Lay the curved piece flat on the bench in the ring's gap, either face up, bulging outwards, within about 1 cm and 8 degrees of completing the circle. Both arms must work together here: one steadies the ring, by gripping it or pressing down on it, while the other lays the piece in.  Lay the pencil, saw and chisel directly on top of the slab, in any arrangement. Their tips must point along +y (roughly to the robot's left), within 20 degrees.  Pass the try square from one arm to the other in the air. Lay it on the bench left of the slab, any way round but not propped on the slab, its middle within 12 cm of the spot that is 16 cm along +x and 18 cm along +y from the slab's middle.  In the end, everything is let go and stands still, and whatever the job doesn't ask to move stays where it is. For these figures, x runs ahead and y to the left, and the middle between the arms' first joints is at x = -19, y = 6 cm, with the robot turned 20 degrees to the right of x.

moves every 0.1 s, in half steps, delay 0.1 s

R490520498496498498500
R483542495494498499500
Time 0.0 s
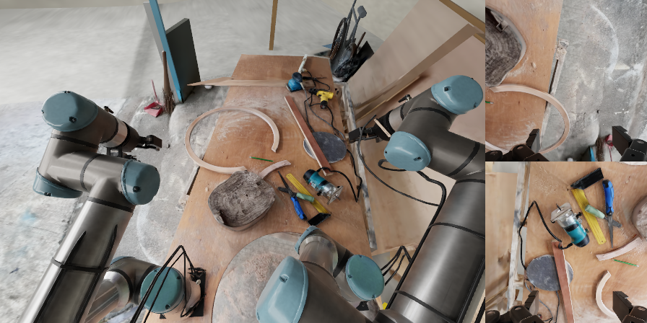C551 R600627376499588548400501495088 L416626367496587550400499493088

R465584489486494496495
R450620485480492496495
R436650481476490494491
R427672477472488494491
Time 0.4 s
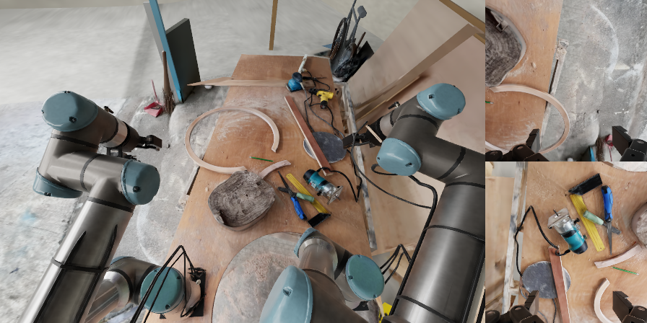C551 R596635375499590544400502493086 L416626367496587550400499493088

R423684477470488493490
R420692473470486493491
R418694473470486493490
R418696473469486495491
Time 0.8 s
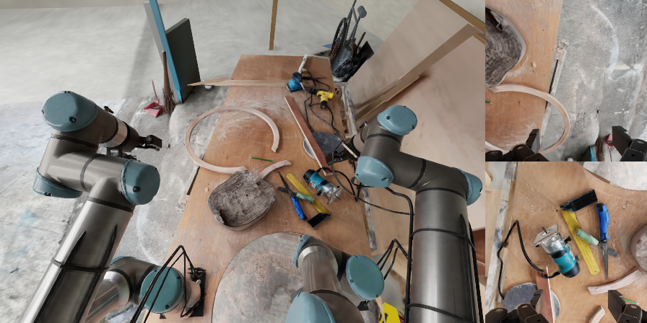C551 R587657373499595532401503488077 L416626367496587550400499493088

R418696473469486495491
R418696473469486495492
R416696472469484495491
R416696472469484497492
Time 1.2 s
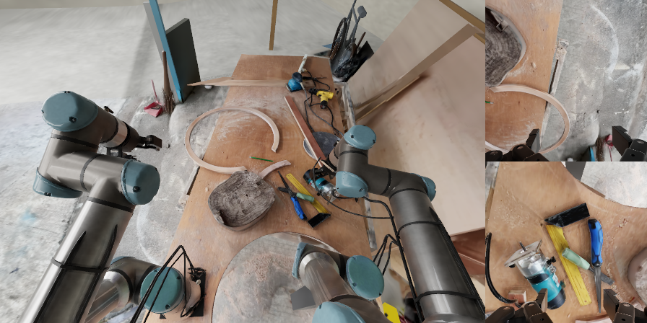C551 R578680370499598520402503482068 L416626367496587550400499493088

R421688472469486497491
R423682472470486498492
R436652476475488498494
R448624479481490498495
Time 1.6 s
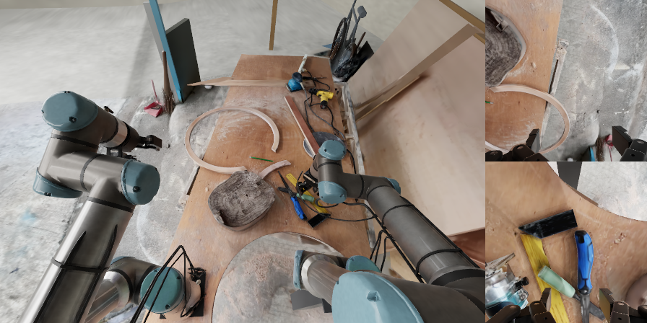C551 R568703367499600507403501475060 L416626367496587550400499493088

R465584485487494499500
R478552490492496499500
R487528494
R495514498
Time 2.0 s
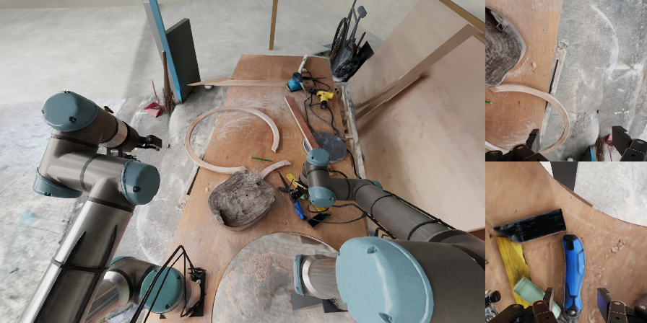C551 R563715365500600501404500472056 L416626367496587550400499493088

R497506497
hold
hold
hold
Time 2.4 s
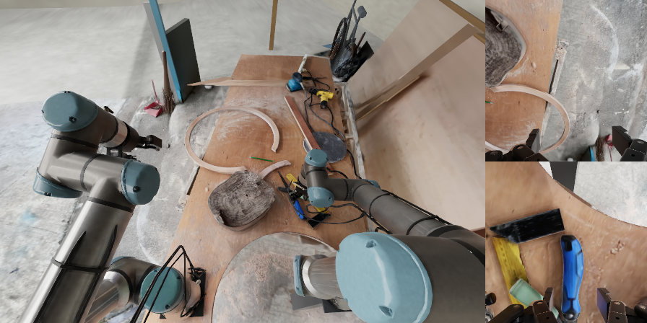C551 R562716365500600500404500472056 L416626367496587550400499493088

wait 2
R502524496
R504548491500498500500
R504572491
R506588492
R504578495
R503564497
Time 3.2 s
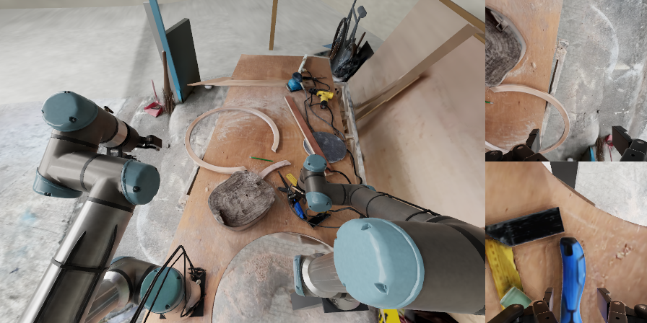C551 R563723364500600500404500471056 L416626367496587550400499493088

R501542498500498500460
R501526498500500500460
R500512500500500500460
R502504501
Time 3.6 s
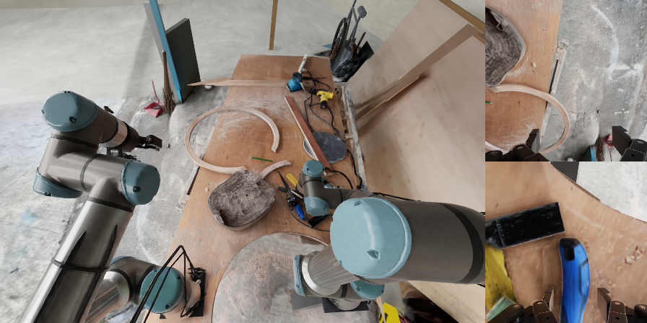C551 R563729363500600500404500471051 L416626367496587550400499493088

R502498501500500500460
R502496501500500500467
R499472502500498500467
R499448502500498500467
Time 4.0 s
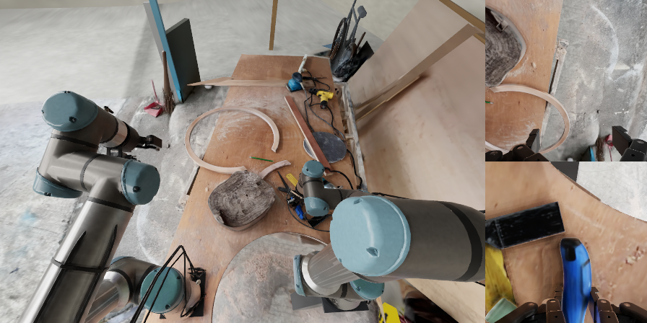C551 R563730363500600500404500471034 L416626367496587550400499493088

R481408509500480500490
R461376514500462500490
R428384525500430500490
R400400533502404501490
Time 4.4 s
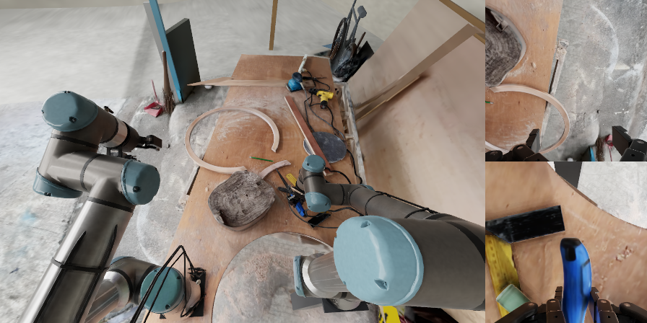C551 R561721364500600500407500464034 L416626367496587550400499493088

R378428538502384501490
R366452541500372500490
R359468543500364500490
R354476543500362500490
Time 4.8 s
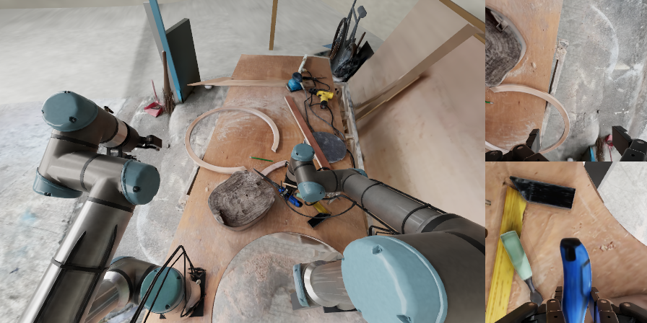C551 R548711368500600500432500427034 L416626367496587550400499493088

R354480545500360500490
R354482545500360500490
R356488544500364500490
R361492543500368500490
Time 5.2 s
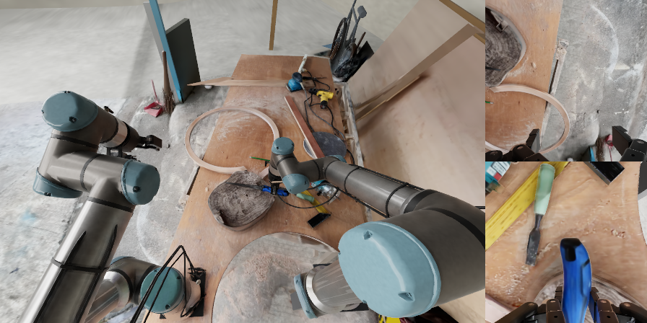C551 R531708374500600500483500401034 L416626367496587550400499493088

R388514536500394500490
R414536527500418500490
R444542517499448502490
R467542511499470502490
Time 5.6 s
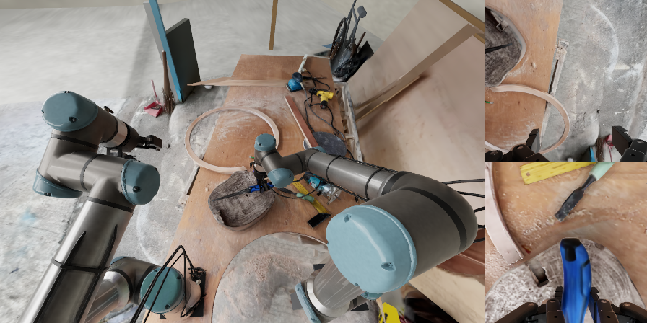C551 R517709378500600500530500405034 L416626367496587550400499493088

R482530505499484502490
R489518504500492500490
R495510502
R497506501
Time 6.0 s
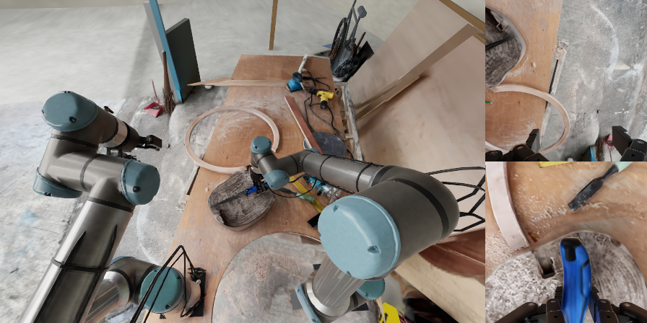C551 R514713379500600500539500408034 L416626367496587550400499493088

hold
hold
hold
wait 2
R500498500500500500519
